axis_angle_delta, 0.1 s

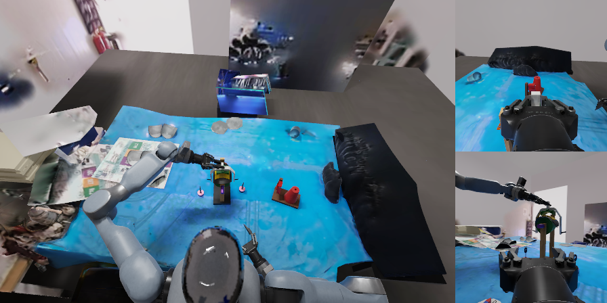R 284 -85 178, 81 58 3, 58 -81 1, 76. L 559 14 336, 6 -91 -41, -100 -7 1, 20. Camera -56 -20 1242, 62 1 -79, 6 -100 3

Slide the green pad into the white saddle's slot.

right position: 0.0 0.0 0.0; gripper: 7.6
left position: 0.0 0.1 -0.7; rotation: -0.69 0.68 -0.27 0.3; gripper: 0.7
